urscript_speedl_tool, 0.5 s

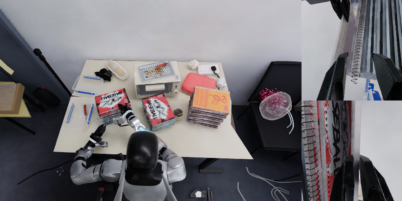R -202 883 497, -64 19 75, -7 -98 19, 5. L -295 937 384, 53 -16 84, 8 99 14, 31. Camera 1037, -1 86 52, 100 2 0

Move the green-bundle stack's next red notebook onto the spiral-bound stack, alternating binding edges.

speedl(in_tool([0.000, -0.020, -0.001, 0.41, -0.01, 0.14]), a=5) # right
rq_move(197) # right
speedl(in_tool([0.000, 0.000, -0.001, 0.00, 0.00, 0.00]), a=5) # left
rq_move(155) # left
